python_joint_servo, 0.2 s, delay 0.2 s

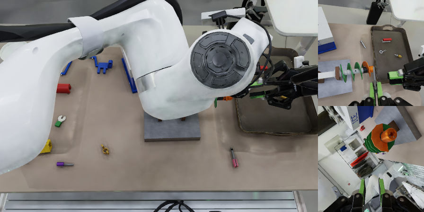R joints 12 -25 -25 -146 58 101 4, 396 -278 251, 4 92 -38, -58 -29 -77, 26. L joints -51 4 -13 -100 30 133 -80, 379 -188 340, 53 -30 -79, -4 -94 33, 3. Camera -13 -7 858, 51 -2 -86, -1 -100 2
right.servo_j([0.204, -0.439, -0.434, -2.554, 1.014, 1.771, 0.069])
right.gripper.move(0.026)
left.servo_j([-0.883, 0.069, -0.219, -1.753, 0.516, 2.324, -1.403])
left.gripper.move(0.003)

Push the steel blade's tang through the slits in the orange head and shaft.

right.servo_j([0.149, -0.312, -0.703, -2.654, 0.991, 1.543, -0.328])
left.servo_j([-0.997, 0.230, -0.235, -1.736, 0.879, 2.218, -1.747])
left.gripper.move(0.000)
